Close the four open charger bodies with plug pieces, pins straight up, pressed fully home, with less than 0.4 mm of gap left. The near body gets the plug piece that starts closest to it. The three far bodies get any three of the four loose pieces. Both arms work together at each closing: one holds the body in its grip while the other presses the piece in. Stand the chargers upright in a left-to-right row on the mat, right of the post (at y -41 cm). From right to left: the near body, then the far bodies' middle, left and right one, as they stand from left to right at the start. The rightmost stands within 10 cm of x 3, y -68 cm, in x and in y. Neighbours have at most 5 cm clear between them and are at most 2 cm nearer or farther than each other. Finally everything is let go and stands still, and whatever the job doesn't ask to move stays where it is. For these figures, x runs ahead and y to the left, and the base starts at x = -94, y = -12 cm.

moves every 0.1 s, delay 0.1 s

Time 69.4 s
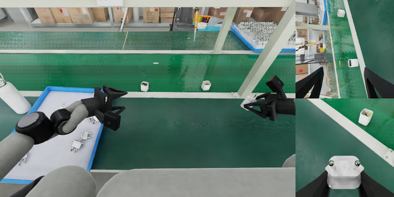C546 R600611350443556560571497570035e613581232 L481594338574536557481592466058e415572230

R563507497498520500490 L468507486512508521500
R563507497498520500490 L467506487510509522500
R563508497498520500490 L469507485509511522500
R563505498498520499490 L470507484507513522500e506508501
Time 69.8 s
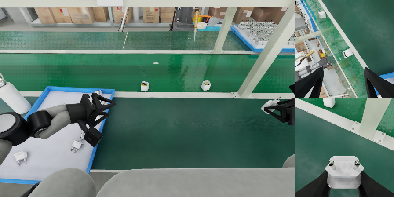C546 R626616349462558572589501546035e611583231 L467599331566551555445583488058e419576224

R563505497498520499490 L470508484505513522500e507510504
R563509496498519499490 L469505488504512522500
R562511496498519499490 L469504487502513522500
R555515496498518499490e498504519 L471504485500514523500
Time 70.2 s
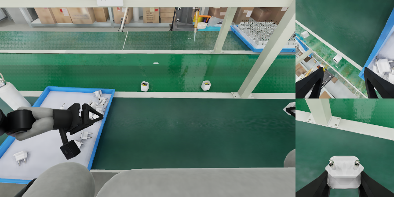C546 R650619348482560578598501521035e612584235 L456604323557569545421561505058e420578225

R550515497499517499490e498504520 L471506485499513523500
R534517498500511500490 L472506485498513523500
R521519498499506500490 L475506484496513522500e491481503
R510516499500503499490 L475507485495511522500e488473500
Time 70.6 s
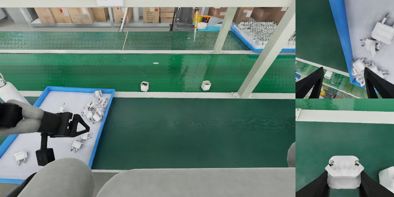C546 R666625347496561579600501504035e611584241 L445608316541585534409537518058e419576228

R506512499 L476513482493511523500
R504509499 L482520483492509521500
R504508498 L484521487493507520500
R504505499 L492518494496505512500
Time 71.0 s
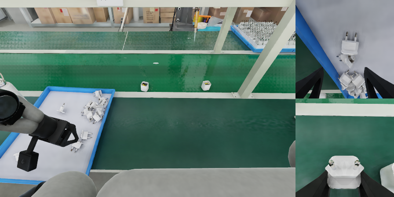C546 R667630348498561579600501502035e611585243 L434613310513597521405506531058e414567228

R504504498 L499516498498502503500
R504502498 L502509500
R504502498 L501502502
R504502498 L500499503
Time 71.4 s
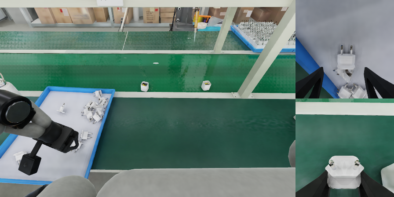C546 R668631348498561579600501502035e611585243 L433619309508598517406502534058e413566229

R504502498 L500499502
R502502498 L500499502
R501501498 L501498502
R501501498 L500498502
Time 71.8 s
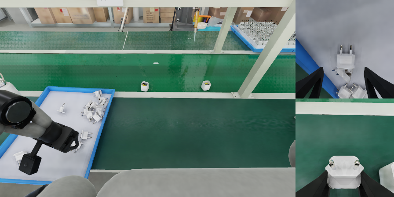C546 R668631348499561579600500502035e611585244 L433619309508598517406501534058e413566229

L500499501
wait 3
R501499500500500500516
R501498500500500500516
R500498500499500500515
R499497501
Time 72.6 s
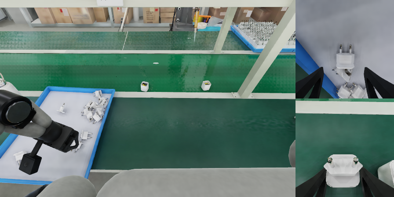C546 R669632347499561579600500501048e611586243 L433619309507598517406501534058e413566229

R499492494
R500488486
R491479478501495501500
R481475474501491502500
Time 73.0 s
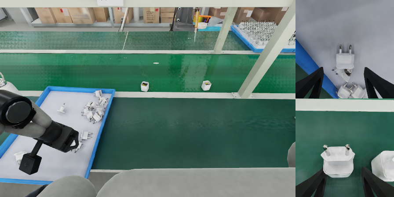C546 R670629343501562579600499500050e610586240 L433619309507598517406501534058e413566229

R461479484503482502500
R444486497505474503500
R434490507508471504500
R435489510509473504500
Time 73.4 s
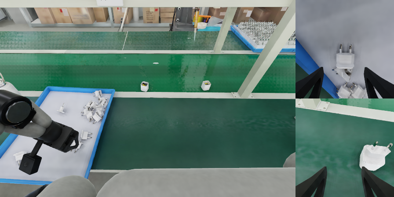C546 R655622337479557579597501525050e608586230 L433619309507598517406501534058e413566229

R434489513511473504500
R431492514512473504500
R433494515513475503500e493510508
R434492516513476503500e494510513
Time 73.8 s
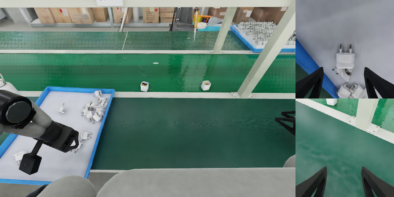C546 R629620341448544573581498559050e607588229 L433619309507598517406501534058e413566229

R436490519513476500500
R437491519512476498500
R437492519510477496500
R439493519508479495500
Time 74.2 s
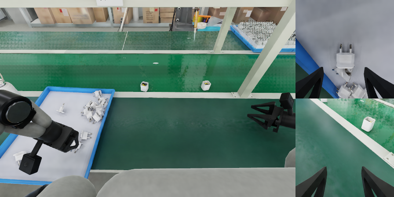C546 R603620348426533559558488580050e606590235 L433619309507598517406501534058e413566229

R439492520506480494500
R439491521504481492500
R441490522502485491500
R441490523500487492500
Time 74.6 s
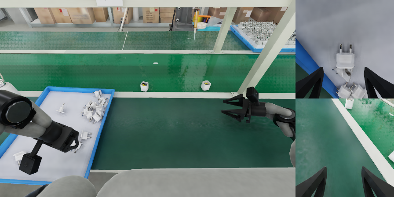C546 R577620355416537540534480592050e607589247 L433619309507598517406501534058e413566229

R442492523496491492500
R443491525494494493500
R441488526494497494500
R442488527494499495500
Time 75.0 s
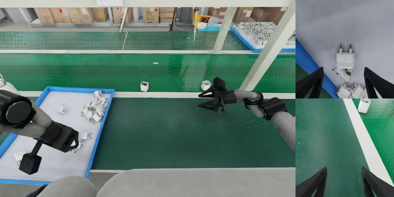C546 R554621363417549526521485596050e606587260 L433619309507598517406501534058e413566229

R441488528493501496500
R442490530493504497500
R444493532493506498500
R444496532493507498500
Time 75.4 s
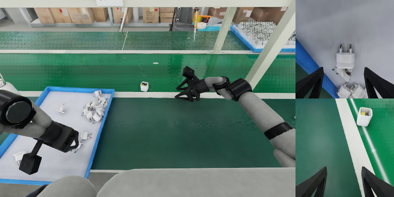C546 R530619374421557523524494597050e596586276 L433619309507598517406501534058e413566229

R446499534495506499500
R448498536497506499500
R462500531498504500500
R470500524
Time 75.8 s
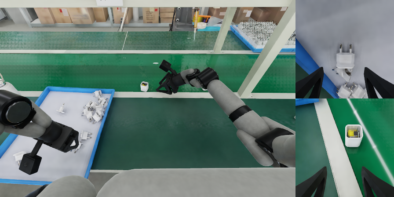C546 R510622387425561526533500594050e580585291 L433619309507598517406501534058e413566229

R482501519
R488502514
R493498508
R498495504
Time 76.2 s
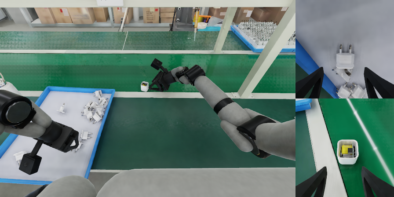C546 R503624393425561526533501594050e571582297 L433619309507598517406501534058e413566229

R501496501
R502497501
R501497501
R502497501
R501498500
R501498500
hold
R495505503500500500512 L500506501
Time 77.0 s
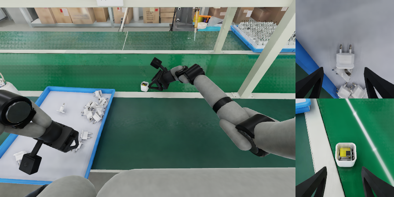C546 R503624394425561526533501594050e569582298 L433619309507598517406501534058e413565229

R491510505500500499512 L500513501500501500500
R486515506499500499507 L500520500
R482514506 L499523500499502500500
R484510506 L499520500
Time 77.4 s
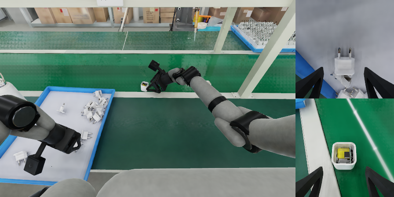C546 R501628395426562525533501594062e566581299 L433623310507598519406500535058e413565229

R486508505 L499516500
R490505504 L500511500
R491503503 L499508500
R494500502 L499504500e501505500
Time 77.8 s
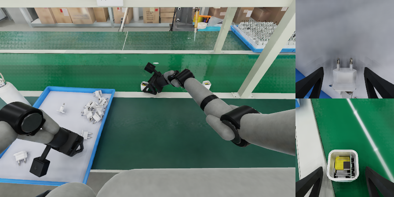C546 R496632397426562525533501594062e560578302 L433629311508598518407501536058e413565230

R497499501 L499502499e501505500
L499497501
L499498500
hold
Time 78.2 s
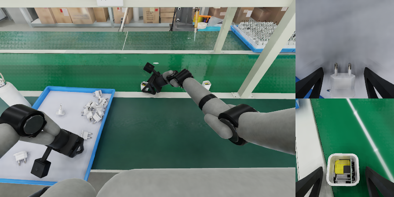C546 R495633398425562526533501594062e559578302 L433632311508598518406501535058e413566230

hold
hold
hold
hold
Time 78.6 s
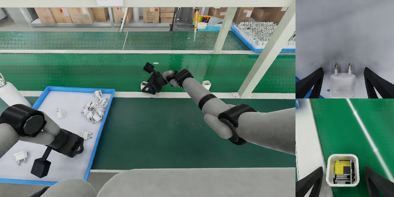C546 R495633398426562526533501594062e558578302 L433631311508598518407501535058e413566230

R500499500500500500460 L500499499500500501460
R500499500500500500460 L500499500500500501460
R500499500500500500460 L501499500500500500460
R500499500500500500466 L500499500500500500468
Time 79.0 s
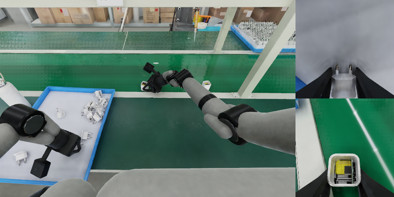C546 R495633398426562526533501594036e558578302 L433631310508598517407501536033e413566230

R500499500500501500466 L500499500500500500468
R500499500500500500466 L500500500500500500468
hold
hold
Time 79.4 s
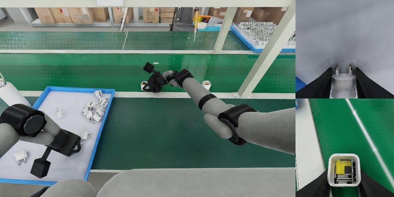C546 R495633398426562526534500594035e559578302 L433631310508598517407501536033e413566230

hold
R500495499 L500488501501498497490
R500491499 L501478502503496494490
R501488497 L502466509507492487490
R504487495500499501490 L506462513510489480490
R506487492500497501490 L507463519511487478490
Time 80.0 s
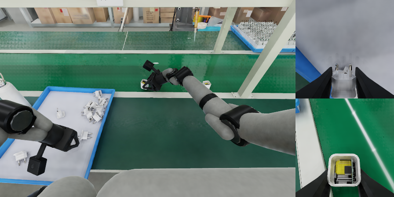C546 R495628398426561527534499594035e560578302 L434622312518595524405510530033e415569227

R508490489500497501490 L508465524512485478490
R509490487500497501490 L512468527512485479490
R510490485500496501490 L515472527511486478490e509514500
R511492483500496501490 L518475528510487478490e505508500
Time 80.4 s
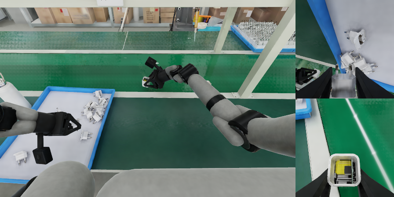C546 R497623395424560525530498595035e566581299 L439609322539580545408537515033e420577226

R512493482501497501490 L519478528508487479490
R512494480500496501490 L525481525505488477490
R512494479500496501490 L526479528504487476490
R513494479500496501490 L529480526499488475490
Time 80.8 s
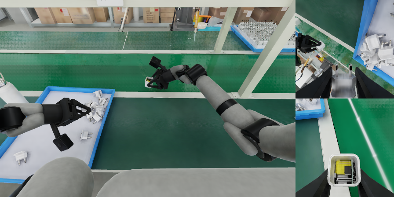C546 R501618389422558523525496597035e574583294 L448600332553561559423563504033e422581226

R512494477500495501490 L531482523496490475490
R514495475500495501490 L532483520492491476490
R515494474501495501490 L534485516489492477490e501505510
R515494473501495501490 L534486513486494478490e500503511
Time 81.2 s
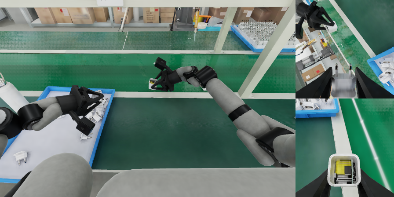C546 R505615380419556519518494598035e582585289 L461594341562545564451586487033e422583229

R517494474501495501490 L533485512485495479490
R517493474502495502490 L532487510483496481490
R517493473502495502490 L533489508481497481490
R516494471501494501490 L533490506480498482490
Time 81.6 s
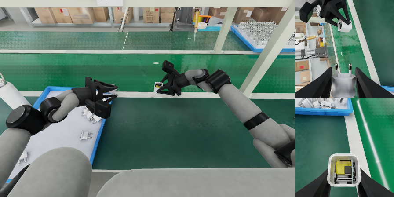C546 R511612372418554516513491599035e590586283 L472590346570539560477592467033e422584233

R516494471501494501490 L532490505480499483490
R515493474502495502490 L532490504480500483490
R513495475501495502490 L532491504480501483490
R510497477500495501490 L532492503480502483490
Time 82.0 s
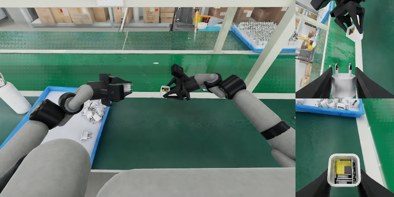C546 R517609362415552512506488599035e598586275 L486587348579535551503581441033e420583239

R509496480501496501490 L532492502480503484490
R507495483501497501490 L531493502480505483490
R505497484500497501490 L531495503481506483490
R502497487 L529498504481508483490
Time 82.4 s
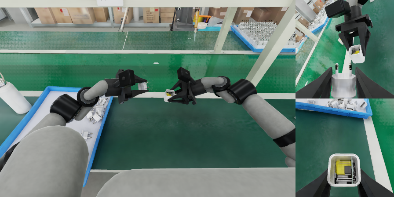C546 R521607354414551508502487599035e603586269 L502585348591525534516554417033e422584249

R500496490e508492496 L531498502482510483490
R500497493e507492499 L530500503483511483490
R501498497 L531502502483513483490
R498498497 L530506502486513486490
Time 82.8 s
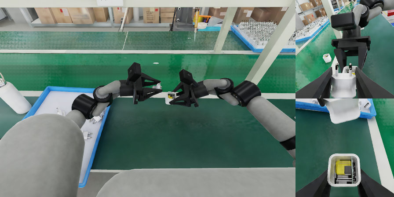C546 R522607351414551507501488599035e605584267 L514587348599508515513527405033e429589257

R498497498 L529507501490512489490
R498497498 L522505501495507493490
R498497498 L517503502498503497490
R499498498 L509501501
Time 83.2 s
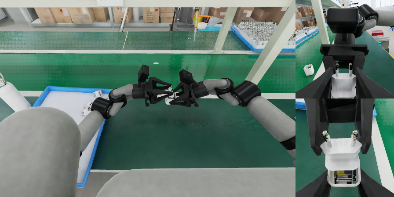C546 R522607351414551507500488599035e606584267 L524590349600496502503513401033e438594264

R499498499 L504500501
hold
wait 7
L500501499500501500490
L501503499500502500490
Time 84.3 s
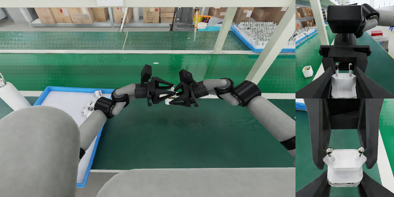C546 R521607351414550506500487599035e606584267 L525591349600495501502513401033e439594265

L501503499500502499490
L501501499
L500501500
L499503500
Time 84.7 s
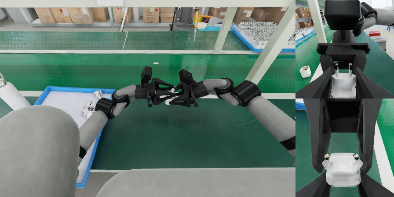C546 R521607351414550506500487599035e606584267 L526592349600495499500513401033e440594265

L499504500
L500504500
L500503500
hold
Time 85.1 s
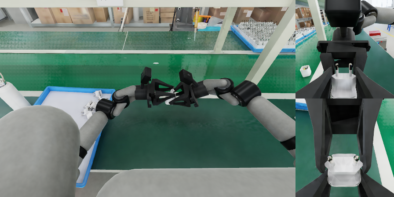C546 R521607351414550506500487599035e606584267 L526593349600495499500513401033e440595266

hold
hold
L500500499500501500527
L500499499500501500527
L500499500500500500523
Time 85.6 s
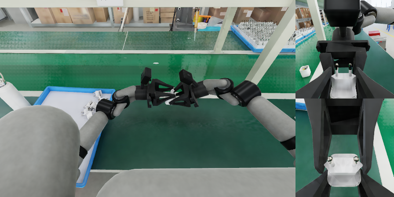C546 R521607351414550506500488599035e606584267 L526594349600495498499513401044e441595266

L500498500500500500505
R508501500 L493497500
R516502500 L486498500
R531503501500505500490 L476496500499502506500
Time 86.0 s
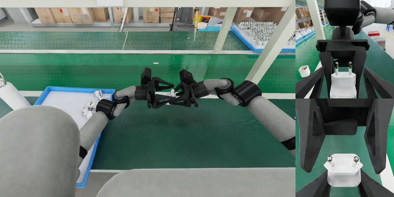C546 R521606350414550506500487599035e606584267 L526594349600495498499513401058e441595266

R540506499498510500490 L469494500499504511500
R549510497497516500490 L469494498498505518500
R554510496497519501490e519488463 L471490499499506522500
R556512494495519500490e516489463 L472491499499505524500
